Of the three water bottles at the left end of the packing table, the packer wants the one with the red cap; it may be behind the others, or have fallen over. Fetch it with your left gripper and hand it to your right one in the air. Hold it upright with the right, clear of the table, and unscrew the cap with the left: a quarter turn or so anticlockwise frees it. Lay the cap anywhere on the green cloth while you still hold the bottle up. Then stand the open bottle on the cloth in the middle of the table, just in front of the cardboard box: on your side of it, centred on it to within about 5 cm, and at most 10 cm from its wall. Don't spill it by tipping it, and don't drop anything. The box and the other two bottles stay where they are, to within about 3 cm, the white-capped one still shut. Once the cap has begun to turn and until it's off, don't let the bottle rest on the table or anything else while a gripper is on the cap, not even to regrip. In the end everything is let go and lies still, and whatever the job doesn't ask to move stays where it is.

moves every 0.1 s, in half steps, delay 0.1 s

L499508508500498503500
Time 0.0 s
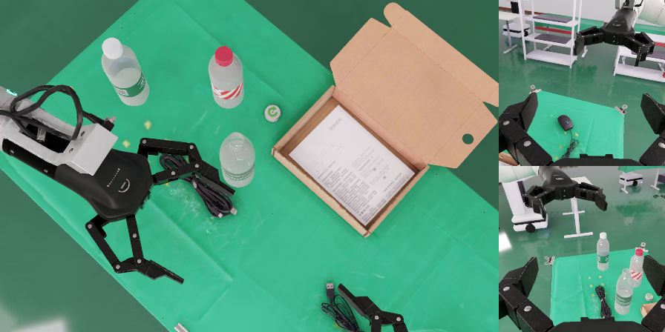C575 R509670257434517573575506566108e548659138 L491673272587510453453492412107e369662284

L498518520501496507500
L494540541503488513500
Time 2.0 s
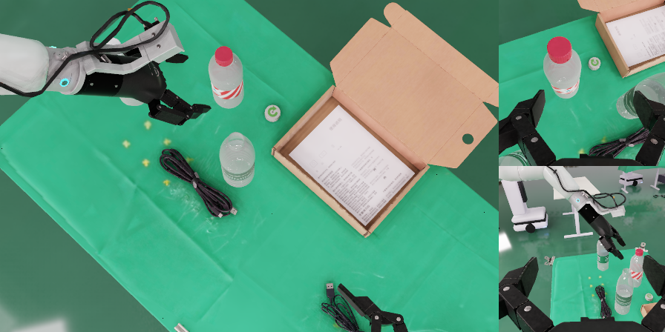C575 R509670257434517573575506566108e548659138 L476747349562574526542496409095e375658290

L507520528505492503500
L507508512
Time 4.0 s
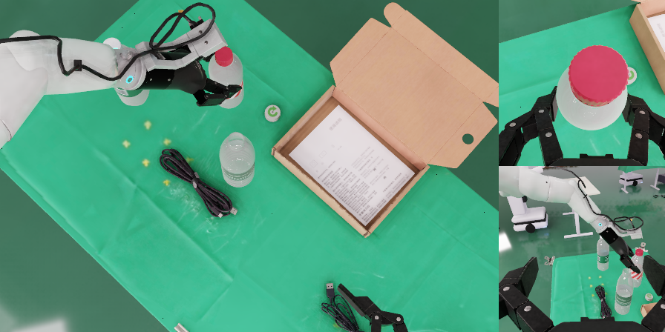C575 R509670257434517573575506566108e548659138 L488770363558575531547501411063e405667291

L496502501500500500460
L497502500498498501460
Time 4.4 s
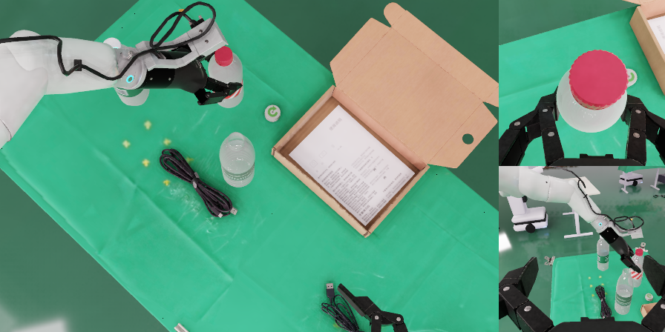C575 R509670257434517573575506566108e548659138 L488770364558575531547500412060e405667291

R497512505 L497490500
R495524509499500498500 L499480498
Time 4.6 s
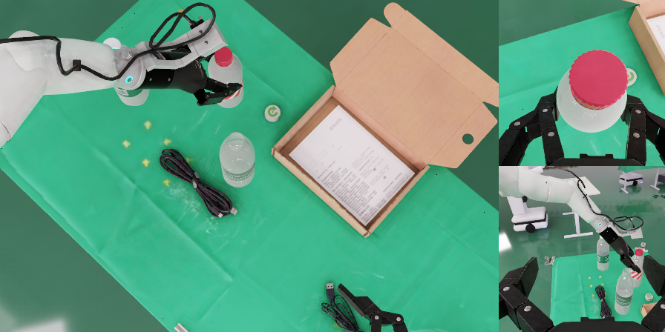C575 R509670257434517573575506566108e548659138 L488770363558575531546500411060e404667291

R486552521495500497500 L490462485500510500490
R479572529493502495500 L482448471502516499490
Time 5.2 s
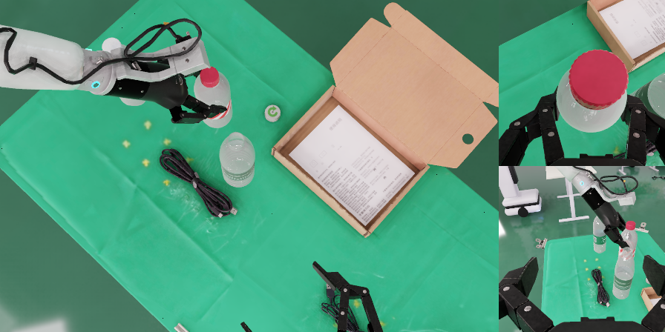C575 R504694266437527573577506564107e545666142 L481758347564576516523501403060e387663292

R462610545489504493495 L439458403499540498490
R462612548488504491500 L445458401499540498490
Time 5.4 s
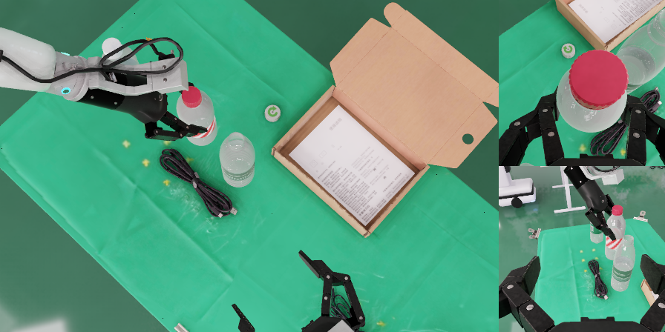C575 R501706271440532573578505562104e543670145 L475755336565576505507501400060e380660291

R462608548490504490500 L470464401500542500490
R462608548490506490500 L493470401500540500490
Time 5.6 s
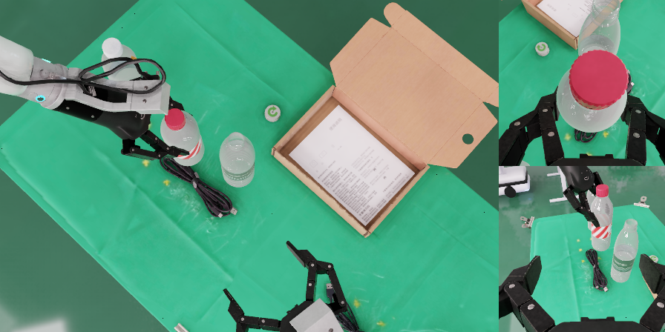C575 R498717275442538572579505561102e540674149 L469752326565576495491501400060e376658291

R462610548490508490500 L536474400499540498490
R460608547489508489500 L560482402500540497490
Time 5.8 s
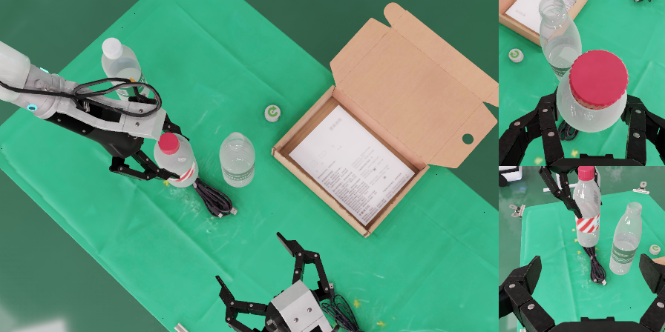C575 R495729280446543572581504558102e537677152 L468750315563576485476500403060e377657291

R464594541490506490495 L576484412501538494490
R468578538493504491495 L575484421499532496490
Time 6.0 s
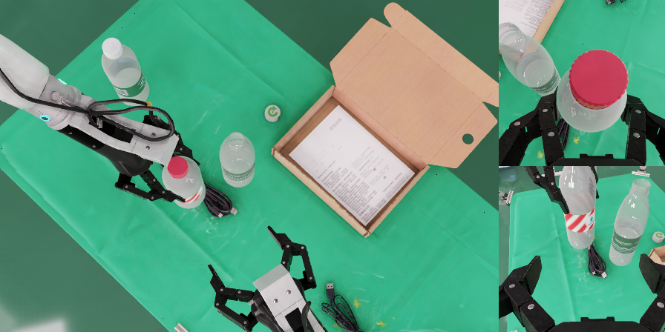C575 R492741285450549572583503556102e533681156 L473750306560576476463500407060e381658293

R477556529495504494500 L558488447500522497490
R482532519496502495500 L544486465500516497490
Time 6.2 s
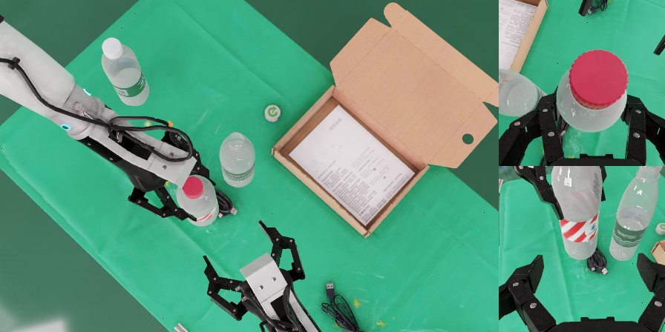C575 R489748288453552571584502554098e531683159 L479749299557576470454500411060e387659294

R492514509 L524490486500506497490
R495504504 L516490495
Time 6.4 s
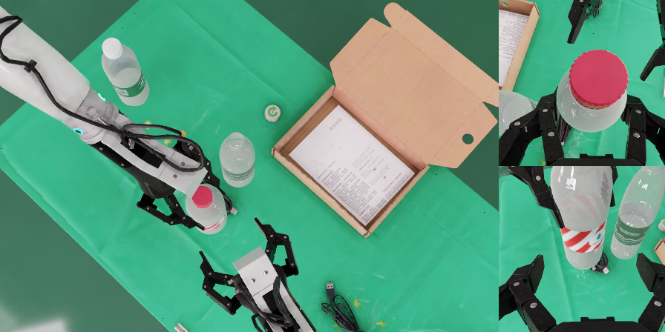C575 R488751289454554571585502553098e530684161 L482749296556576467450500414060e390659295

L510492500
L507492502
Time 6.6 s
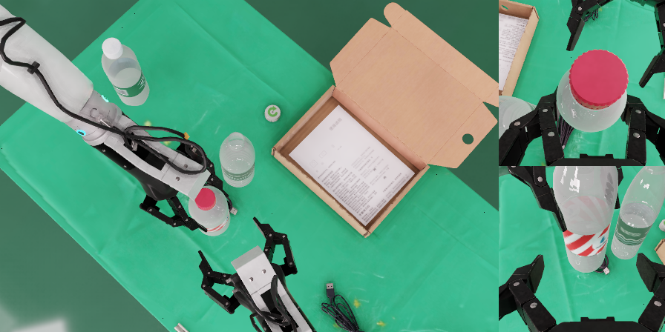C575 R488751289454554571585502553098e529684161 L482749295556576467449500414060e391659295

L507492502
L507492502
L507494502
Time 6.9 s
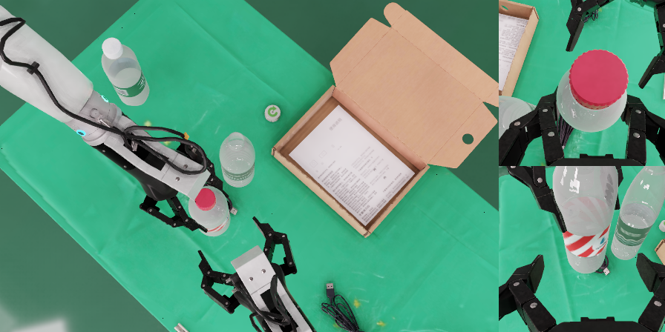C575 R488751289454554571585502553098e529684161 L483749295556576467449500414060e391659295

L504496502
L503496500
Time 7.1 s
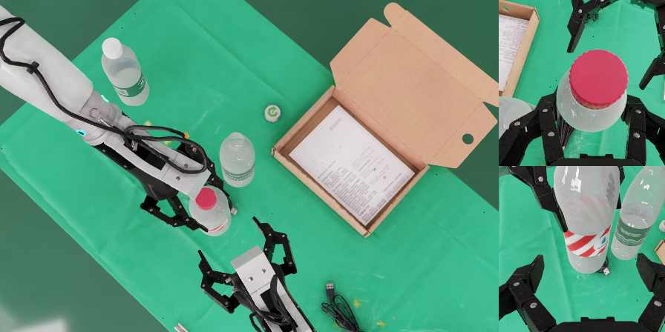C575 R488751289454554571585502553098e529684161 L483748295557576467450500414060e391659295

hold
hold
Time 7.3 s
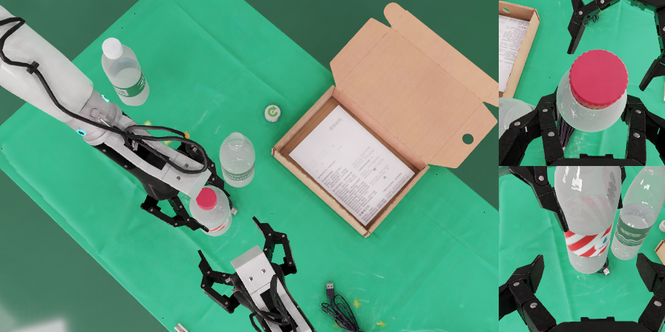C575 R488751289454554571585502553098e529684161 L483748295557575467450500414060e391659295

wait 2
R495504507
R491510512
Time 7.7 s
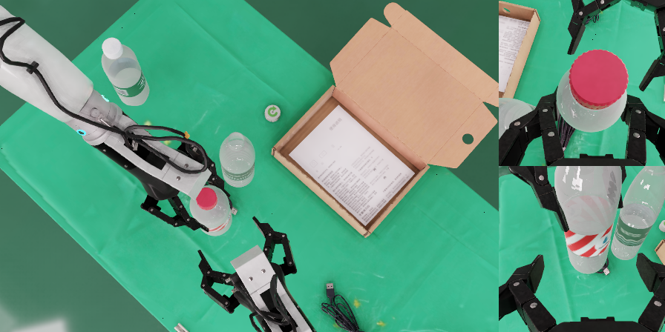C575 R488752290454554571585502553098e529684162 L483748295557575467450500414060e391659295

R481520528501500502495
R474528538501500502495
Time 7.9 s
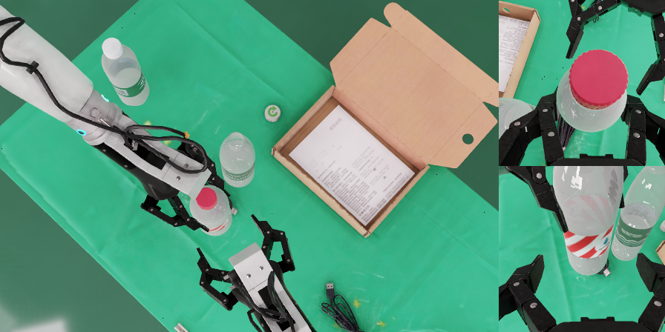C575 R487753291455554571585501553097e528685163 L483748295557575467450500414060e391659295

R466528547501500502493
R464526548
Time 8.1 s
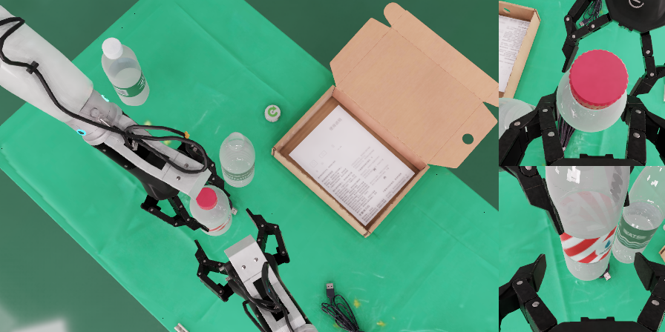C575 R485757295455554571585501553093e525686168 L483748295557575467450500414060e391659295

R472516535e488500537
R479508525e499496524
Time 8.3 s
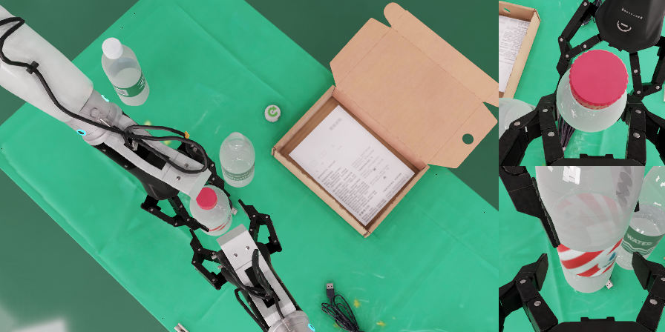C575 R482760299455554571584501554090e523687172 L483748295557575467450500414060e391659295

R496504514500502500460
R498498507500502500460
